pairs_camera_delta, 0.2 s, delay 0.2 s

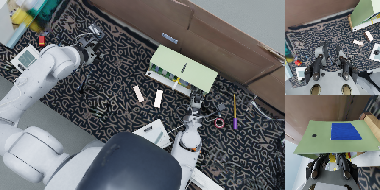R 246 -49 1191, 21 -96 17, 0 17 99, 6. L -168 -176 1099, 45 -28 84, 68 73 -12, 21. Camera 1272, 0 -17 -99

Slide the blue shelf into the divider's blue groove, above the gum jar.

R: position x=+0 y=+1 z=+3 rotation rx=+0.0 ry=-0.1 rz=+0.0 grip=-6 | L: position x=+0 y=+0 z=+0 grip=+1
